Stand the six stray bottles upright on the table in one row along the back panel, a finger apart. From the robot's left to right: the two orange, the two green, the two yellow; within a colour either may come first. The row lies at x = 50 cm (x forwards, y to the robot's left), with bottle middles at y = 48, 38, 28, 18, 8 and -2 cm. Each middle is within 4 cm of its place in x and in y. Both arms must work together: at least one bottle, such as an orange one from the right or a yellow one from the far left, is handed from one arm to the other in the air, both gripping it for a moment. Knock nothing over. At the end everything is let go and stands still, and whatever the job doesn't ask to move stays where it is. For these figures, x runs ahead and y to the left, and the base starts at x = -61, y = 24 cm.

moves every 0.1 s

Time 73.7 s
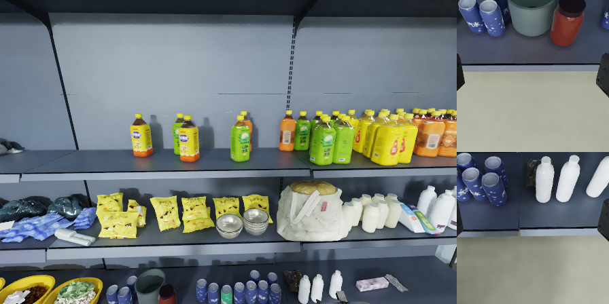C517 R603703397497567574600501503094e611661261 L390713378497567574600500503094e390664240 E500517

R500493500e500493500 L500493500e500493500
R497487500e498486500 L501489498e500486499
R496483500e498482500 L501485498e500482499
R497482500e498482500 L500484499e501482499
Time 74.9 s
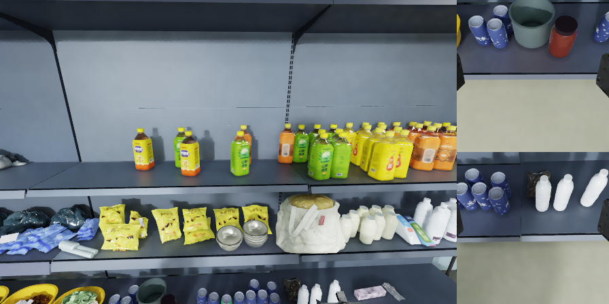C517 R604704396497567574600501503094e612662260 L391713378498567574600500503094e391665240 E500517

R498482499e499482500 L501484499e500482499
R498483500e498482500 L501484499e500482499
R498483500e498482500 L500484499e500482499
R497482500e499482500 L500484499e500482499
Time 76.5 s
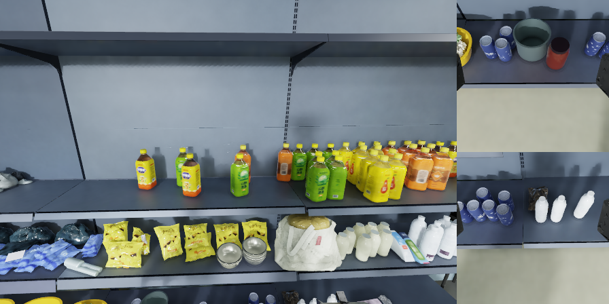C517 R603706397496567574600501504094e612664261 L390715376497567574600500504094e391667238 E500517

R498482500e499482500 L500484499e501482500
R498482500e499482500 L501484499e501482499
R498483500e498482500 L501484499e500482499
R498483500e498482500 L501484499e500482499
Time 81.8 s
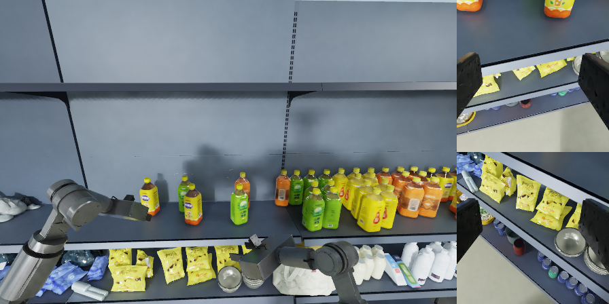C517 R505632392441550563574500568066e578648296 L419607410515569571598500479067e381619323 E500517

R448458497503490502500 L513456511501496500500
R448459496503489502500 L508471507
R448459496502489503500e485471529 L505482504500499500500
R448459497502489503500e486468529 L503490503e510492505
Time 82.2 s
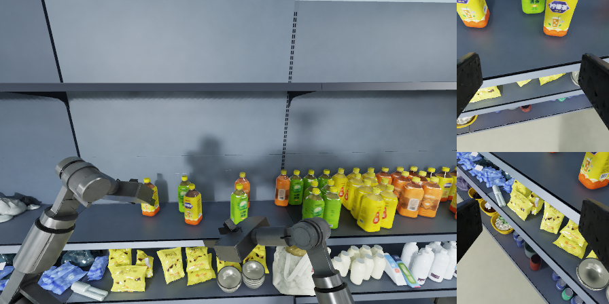C517 R483615390430546555562500579066e569637307 L422597413513569571599500483067e386610329 E500517

R450459498503489502500 L501497501e508498501
R456464497502491502500
R462469497501492502500
R474479497501494502500
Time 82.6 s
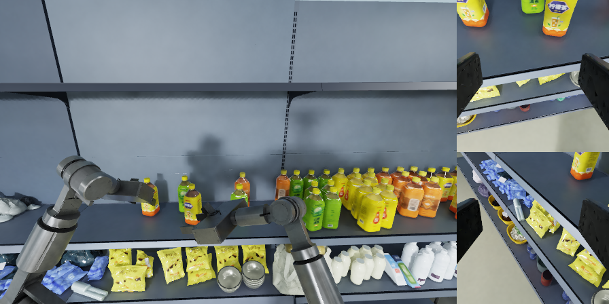C517 R466602389422543546551500586066e562626314 L422596413513569571599499483067e388610329 E500517

R485486498501497501500e500488510
R494493499e504493507
R499498500
hold
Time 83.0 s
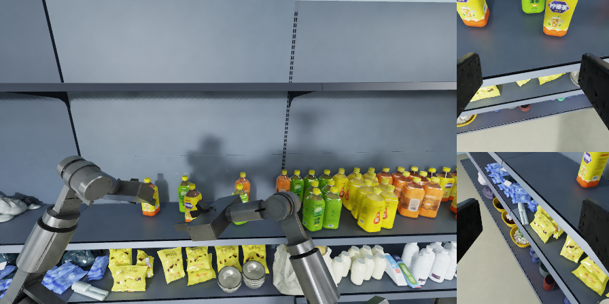C517 R463600388421543545549500587066e562624316 L422596413513569571599499483067e388610330 E500517

hold
B505500500
B510499500
B515498501
B518498501
B519497501
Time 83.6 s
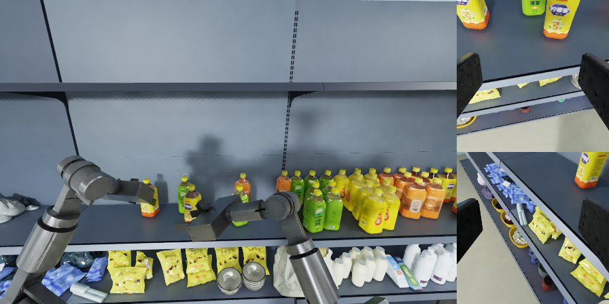C518 R462602386421542544548500587066e561626315 L421598410512569571599499484067e388612327 E500517

B519497501
B519497501
B519497501
B519497501
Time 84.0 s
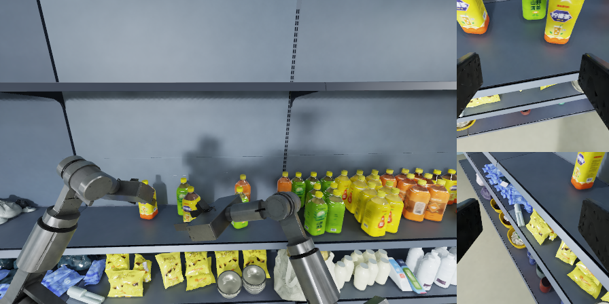C517 R462598388421542543548500588066e562622318 L421595412511569571599499485067e388608328 E500517

B519497501
B519497501
B519498501
B519498501
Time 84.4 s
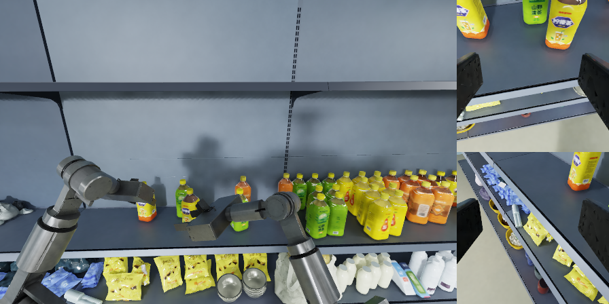C517 R462600388421542544548500588066e561624317 L421596412512569571599499484067e388610328 E500517

B519498501
B519497501
B519497502
B520497502
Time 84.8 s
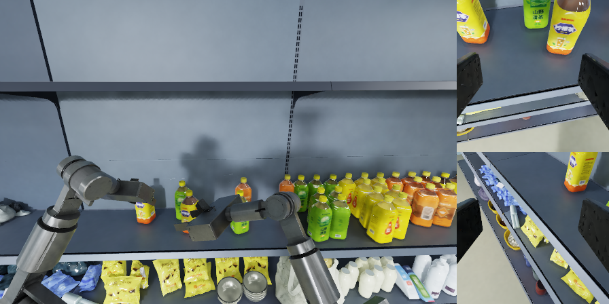C517 R463599391421542545549500587066e562623320 L422596416512569571599499484067e388609333 E500517

B520497502
B520497501
B519497501
B519497501
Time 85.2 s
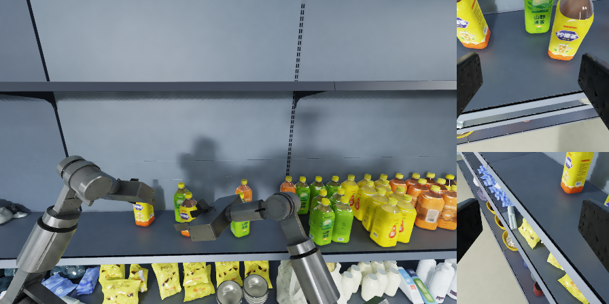C517 R465597392421542544549500587066e564621321 L424594417512569571599499484067e390607333 E500517

B519497501
B519497501
B519497501
B519497501
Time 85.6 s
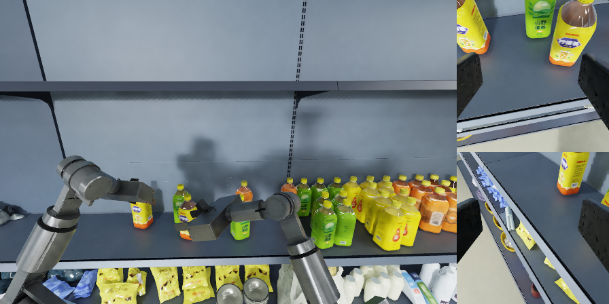C517 R464600386421542545549500587066e563624314 L423597411513569571599499483067e389611327 E500517

B519497502
B519497502
B519497501
B519497501
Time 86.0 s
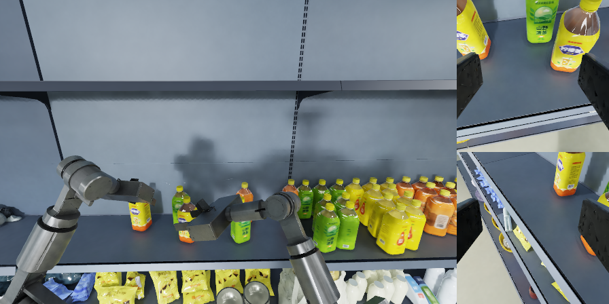C516 R463600387421542544548500587066e562624316 L422596411512569571599499484067e389610328 E500517

B519497501
B519497501
B519497501
B519497501
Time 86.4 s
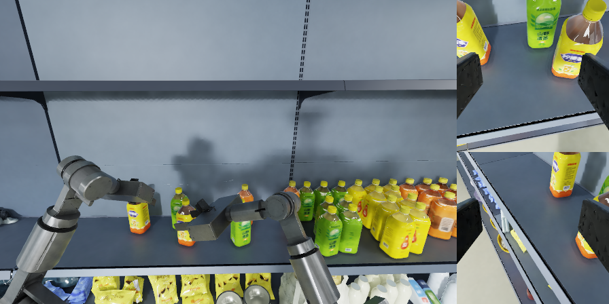C517 R463601385421542544548500588066e562625314 L422598409512569571599499484067e389611325 E500517

B519497502
B519498502
B519498502
B519498501
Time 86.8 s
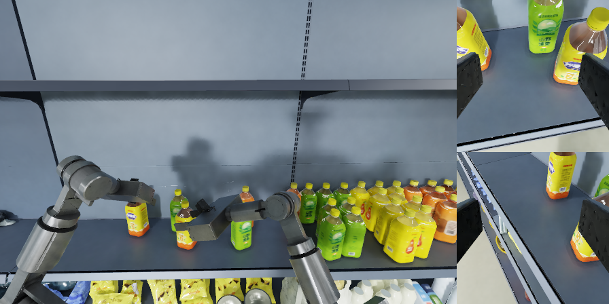C517 R467603387421542545549500587066e566627315 L426600411512569571599499484067e392613328 E500517

B520497501
B520497501
B520497501
B519497501
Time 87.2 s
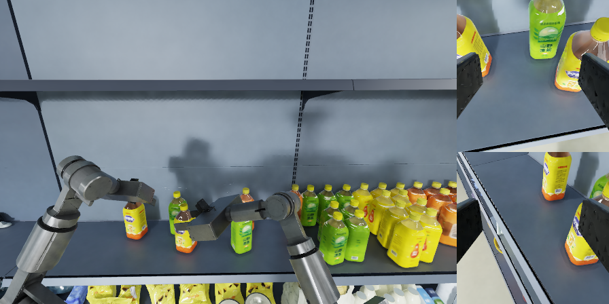C516 R464598391421542545549500587066e562622319 L423595416513569571599499483067e389609333 E500517

B519497501
B519497501
B519497502
B519497502
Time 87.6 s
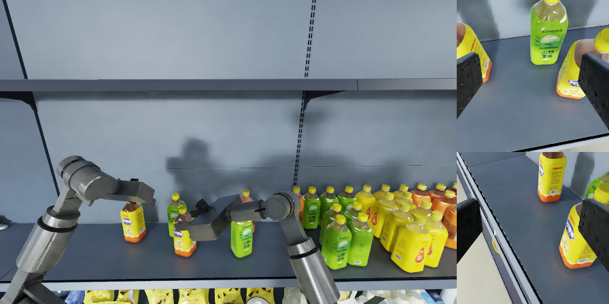C517 R462600388421542544548500588066e562624317 L421597413512569571599499484067e388610329 E500517

B519497502
B519497501
B519497501
B519497501
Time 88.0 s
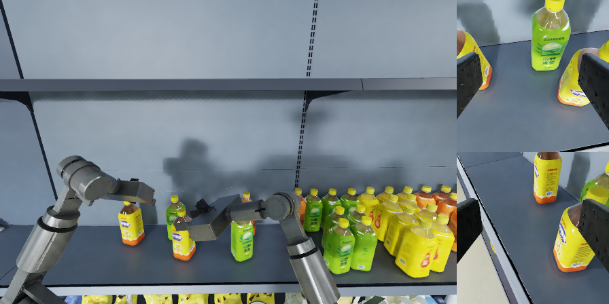C517 R465601386421542544548500588066e565625316 L424598410512569571599499485067e391611327 E500517

B519497501
B519497501
B519497502
B519497502
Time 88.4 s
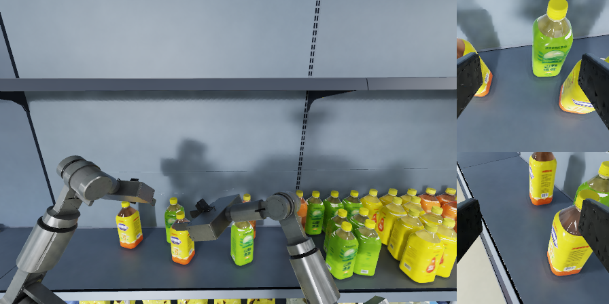C517 R467599385421542545549500587066e566623313 L426596410512569571599499483067e392609326 E500517

B519497502
B519497501
B519497501
B519497501
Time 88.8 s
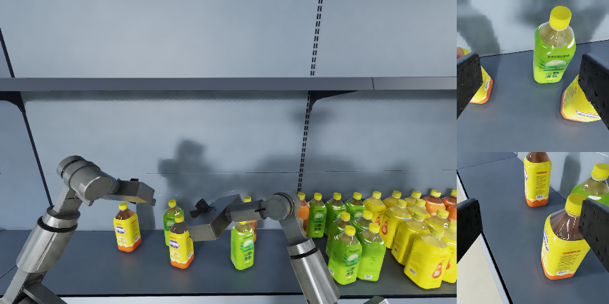C517 R464601386421542544549500587066e563625315 L423597410512569571599499484067e389611327 E500517

B519497501
B519497501
B519497501
B519497501
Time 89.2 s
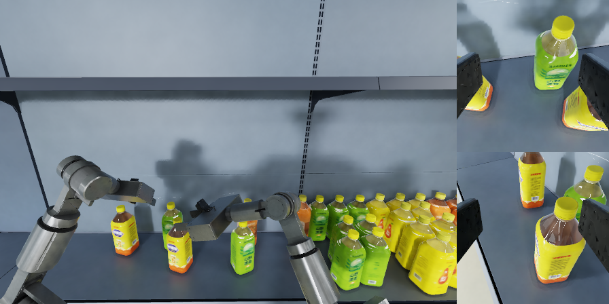C517 R465600387421542544548500587066e564624315 L424597411512569571599499484067e391611327 E500517

B519498501
B519498502
B519498502
B520497502
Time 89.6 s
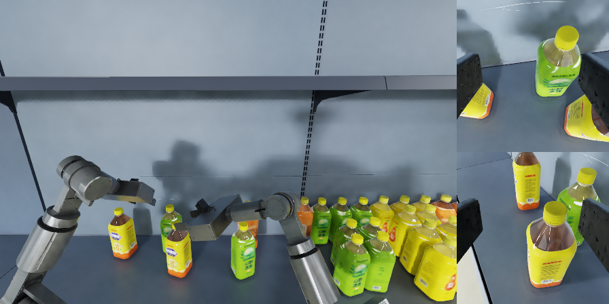C517 R464599385420542542547500588066e565623316 L423596409511569571599499486067e391609325 E500517

B520497501
B519497501
B514497501
B509498501
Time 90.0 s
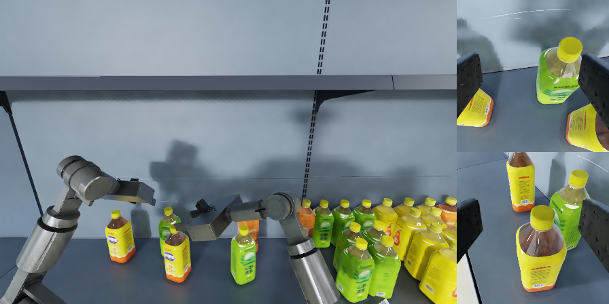C517 R463604388421542544549500587066e562628316 L422601413512569571599499484067e388614329 E500517

hold
hold
hold
E500585
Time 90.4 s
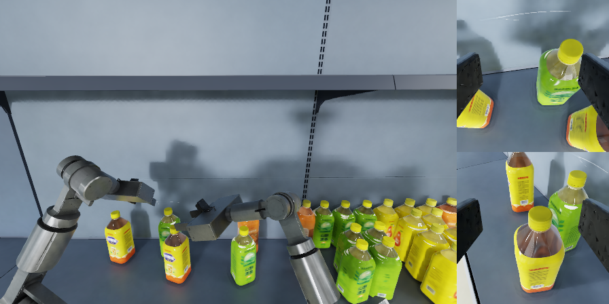C517 R465600387421542544548500588066e565624316 L424597411512569571599499485067e391610327 E500519

E500585
E500542
E500507
hold
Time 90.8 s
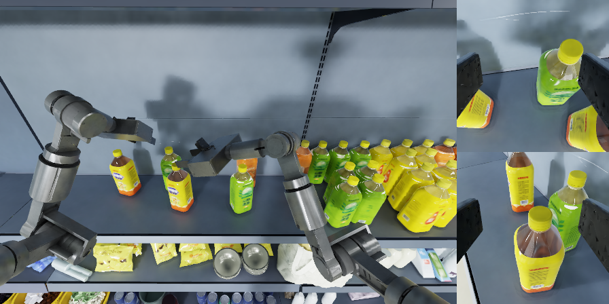C534 R462596382421542545549500587066e561620310 L421593407512569571599499484067e387607323 E500534

hold
R498503503 L505502500500502501500
R496507505 L510504499500505501500
R490515510 L518507499500509500500
R485522514 L525510499499513500500
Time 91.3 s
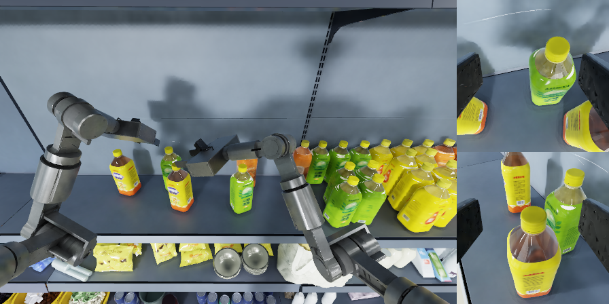C534 R460600386421542545550499587066e560620310 L427595407518569570597501474067e388607323 E500534

R481525516500501500500 L521509498499510500500
R479524517 L513506499500506500500
R478519514e496494503 L506503500500503500500
R479514513e496491505 L502500500
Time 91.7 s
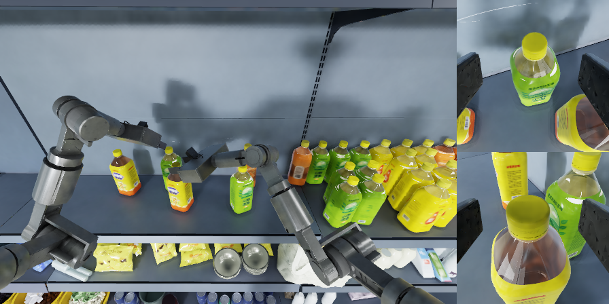C534 R451611392422543546550500586066e558620309 L431597406524570568594500466067e388609322 E500534

R485508510500500500460
R489505506500500500460
R495502503500500500460
R499500501500500500468
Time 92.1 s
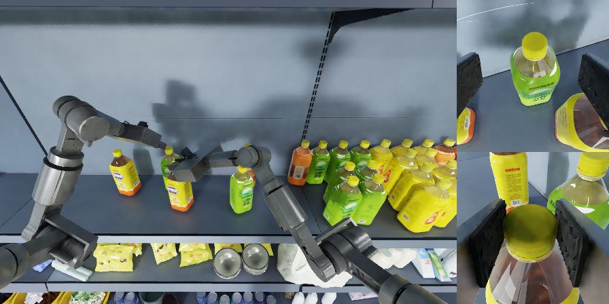C534 R447612394421542545550500587031e556618310 L431597406524570568594500466067e388609322 E500534

R500500500500500500469
R500500500500500500469
R500495500500500500469
R500490500
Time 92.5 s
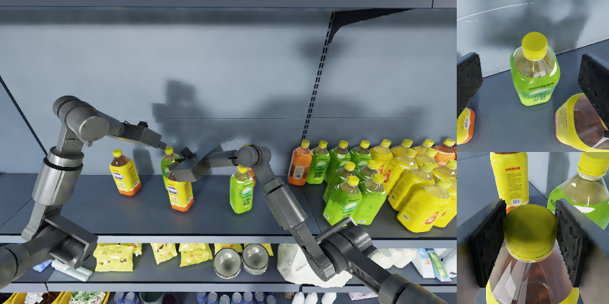C534 R447612394422543545550500587031e556617310 L431597406524570568594500466067e388609322 E500534

R500482500
R500475500
R499477500
R499483500 Le505502499
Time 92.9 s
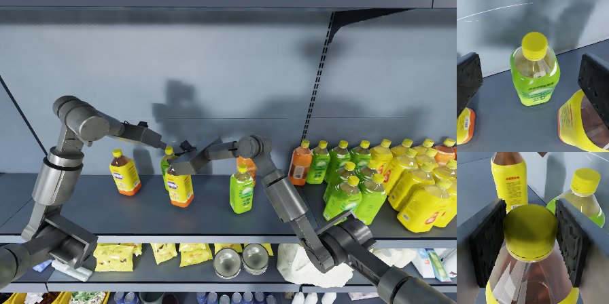C534 R448605394422544545550500586031e555614312 L432597406524570568594500466067e388609322 E500534

R500491501 Le505502499
R500496501
R500498500
R499497500
R499497500
R500498500
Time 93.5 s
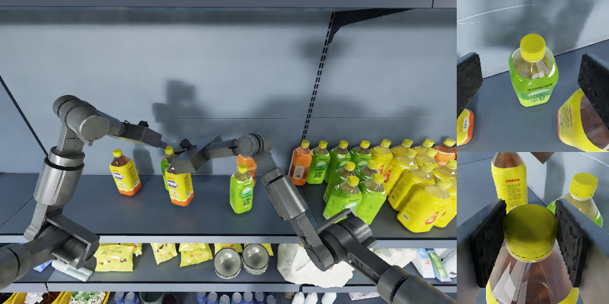C534 R448604395422544545550500586031e555613313 L432597406524569568594500466067e389609322 E500534

hold
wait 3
R505499496500501500490
R510499493499502500490
R523501484499504500490
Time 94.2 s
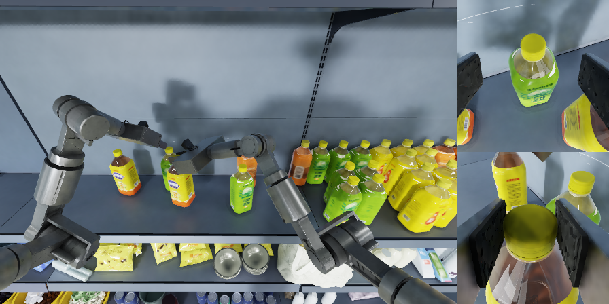C534 R451603392423543547552500585031e557616311 L432597406524569568594500466067e389609322 E500534

R535501477500505500490
R545502472500506500490
R551502468500507500490
R554502468500508500490
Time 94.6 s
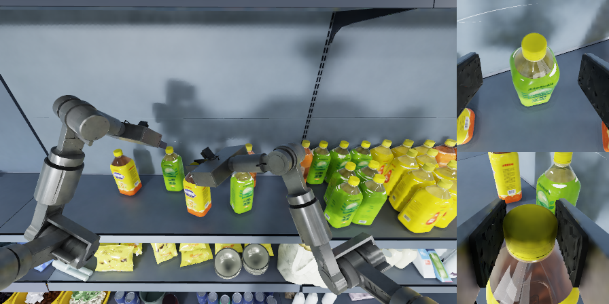C534 R470603380428543554560501580031e566628306 L432597406524569568594500466067e389609322 E500534

R555502470500508499490e531524489
R553502475500507499490e531518493
R551502479501506499490
R547501484500506500490
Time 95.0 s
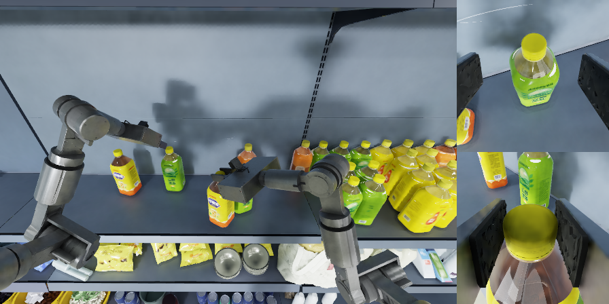C534 R492603369434543561568500574031e577636302 L432597406524569568594500466067e389609322 E500534

R544501486500506500490
R543501491500505500490
R543501495500505500490
R543501500500506500490
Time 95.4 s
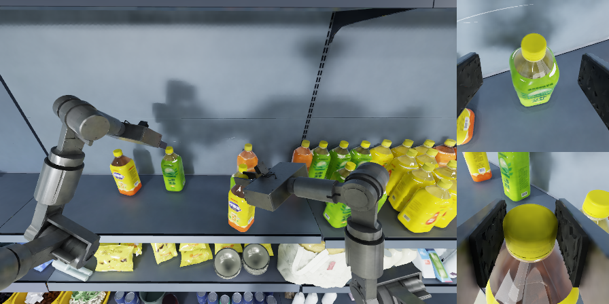C534 R510603366438543566573500568031e586639300 L432597406524569568594500466067e389609322 E500534

R542501504500507500490
R541500509500508500490
R541500513500508500490
R540500518500511500490
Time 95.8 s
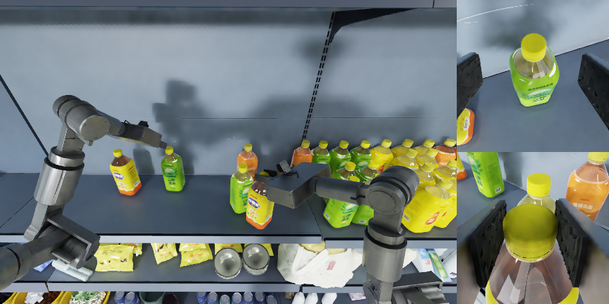C534 R526604370446543573581500559031e594640299 L432597406524569568594500466067e389609322 E500534

R539500522500513499490
R535500529500514499490
R533500535500515500490
R527500542500516500490
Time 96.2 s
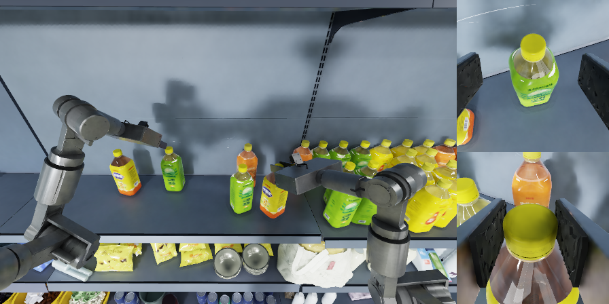C534 R540604384463543582591500541031e596639301 L432597406524569568594500466067e389609322 E500534

R522500547500517500490
R517499549500517500490
R514499549500517500490
R511498550500517499490
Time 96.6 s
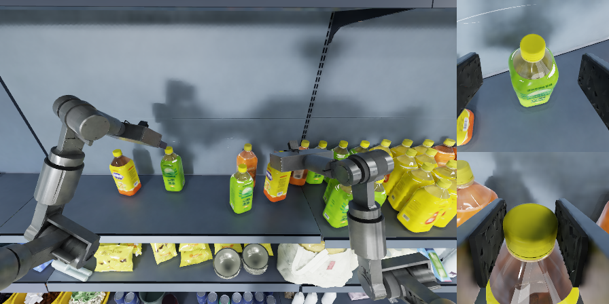C534 R548605405485544589599500516031e590634306 L432597406524569568594500466067e389609322 E500534

R509498551500517499490e468482513
R507498548501516500490e466482512
R504500545500515500490
R502505534500511499490
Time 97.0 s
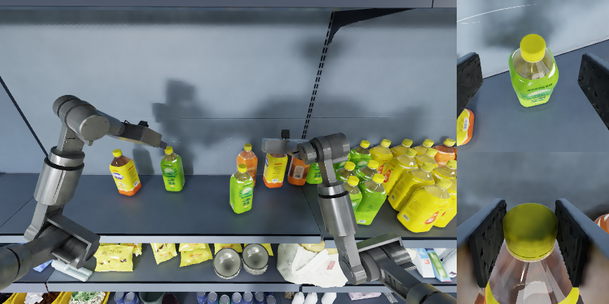C534 R550605424506544590600500493031e579627311 L432597406524569568594500466067e389609322 E500534

R502508523500508499490
R501516512500504500490
R500520505
R501518501e496510490
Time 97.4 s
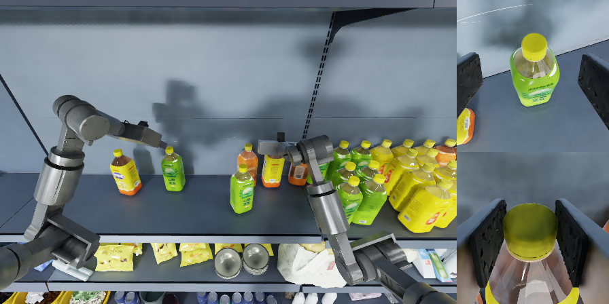C534 R550612429510543590599500489031e577627310 L432597406524569568594500466067e389609322 E500534

R501512500e494508491
R501506499
R501503499
hold
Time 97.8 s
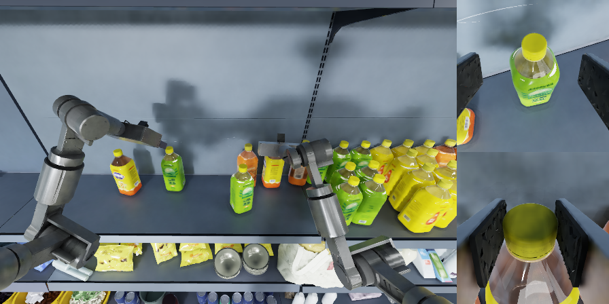C534 R550612429510542590599500489031e576629309 L432597406524569568594500466067e389609322 E500534

hold
R501501500500501500535 L502505504
R500500500500501500535 L504510509
R500496496500500500526 L509519518
R499492492 L512527526
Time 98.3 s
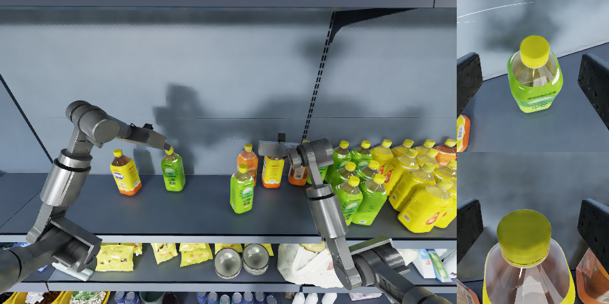C534 R551611428511542590599500488065e575629309 L434603412524570568594500466067e390611321 E500534

R498483483 L512529526
R497477476 L510526525
R498477476499498500500 L508519519501501499460
R501478479498495500500 L505513513501501499460
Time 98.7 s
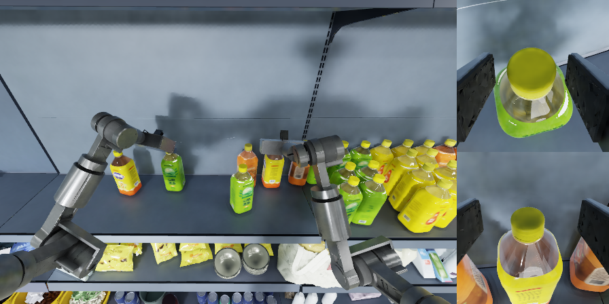C534 R549603419508543590600500491065e574628309 L438613421525569568594500465040e392614320 E500534

R506480481496490501500 L502506506500500500460
R510482482494487501500 L501501501500500500468
R512483483494487500500 L501500500500500500470
R510484485494487500500 L500500500500500500470
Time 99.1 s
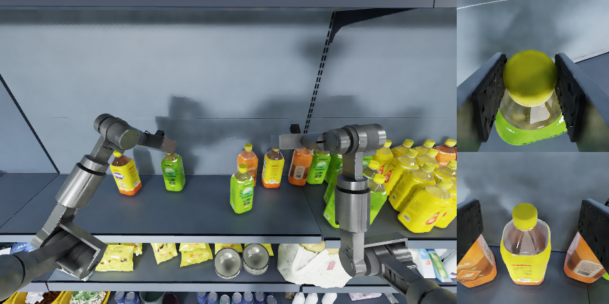C534 R553596411492551586599499510065e580624313 L438613422525569568594500465031e392614320 E500534

R507489490496491500500e503490507 L500495500500500500470
R505492494498495500500e496494503 L500490500
R501497497 L500482500
L500475500
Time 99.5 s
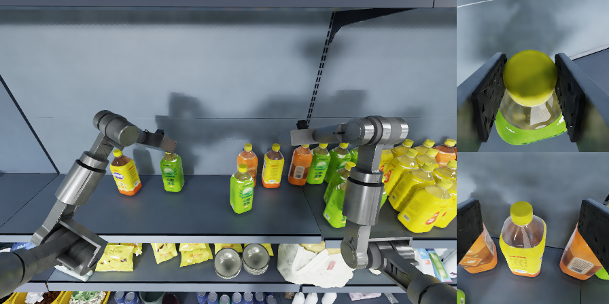C534 R555593409486553584599499517065e581621316 L438611421525571566594500465031e392612321 E500534

L500477501
L501483501
Re493500498 L501491501
Re493500498 L500496501
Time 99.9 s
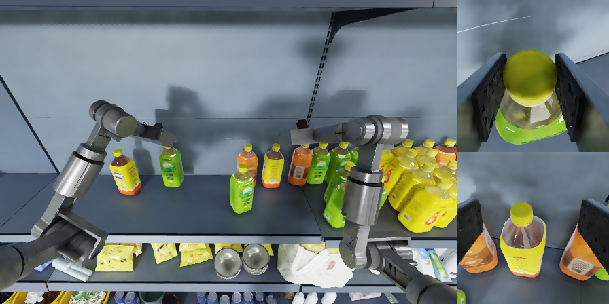C534 R555592409486553584599499517065e580621315 L438606422525570567594500465031e393608323 E500534

L500498501
L501498501
L501498500
L500498500
L500498501
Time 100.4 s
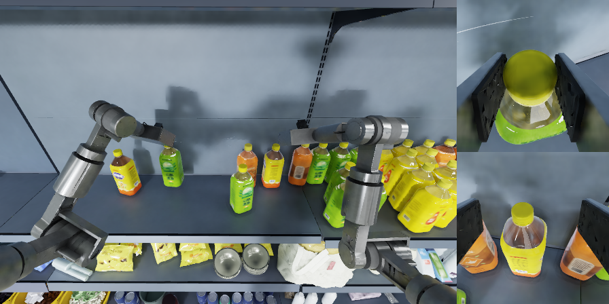C534 R555592409486553584599500517065e579621315 L438606422525570567594500465031e393608323 E500534

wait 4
L506500501
L511500501500499500490
L524499503500497500490
L536499505500496500490
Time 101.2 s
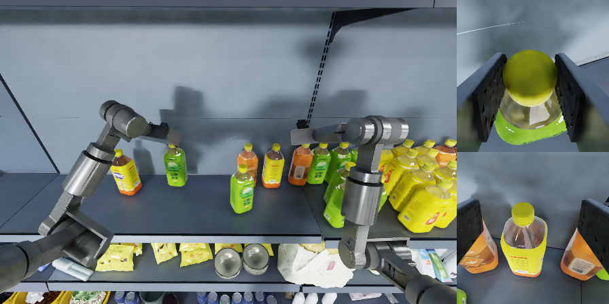C534 R555592409486553584599500517065e579621315 L445606423523570567595500468031e399606324 E500534

L549499506500496500490
L556499507500495500490
L554500507500496500490e530479506
L549501506500496500490e522478506
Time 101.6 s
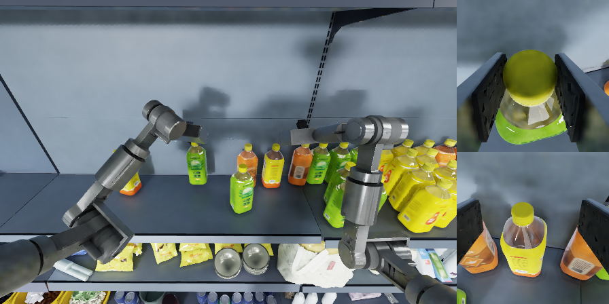C534 R555592409486553584599500517065e579621315 L467607426518570569597499475031e413601326 E500534

L533506505
L521511503501499501490
L510516501
L504519500e488503502
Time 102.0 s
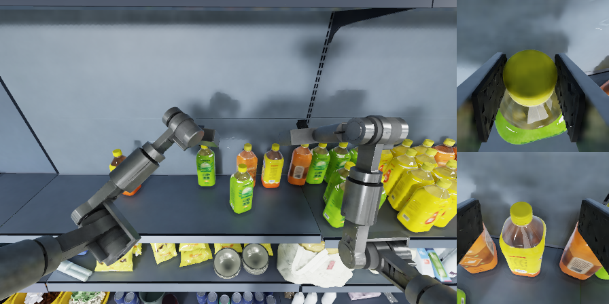C534 R555592409486553584599500517065e579621315 L475612427517570569597500477031e417599325 E500534

L501516500e484499504
L498511501
L498506500
L499502500
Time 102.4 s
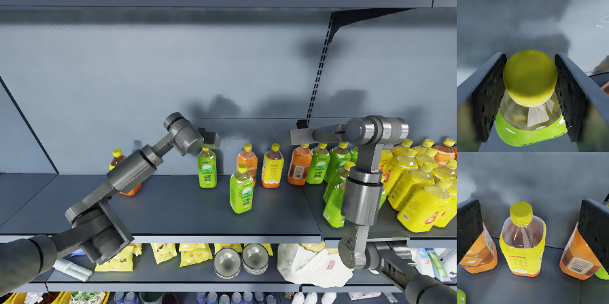C534 R555592409486553584599500517065e579621315 L476613428517569570597499477031e413599326 E500534

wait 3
L499502499
hold
hold
L500500500500500500536
L500500500500499500536
L499495497500500500526
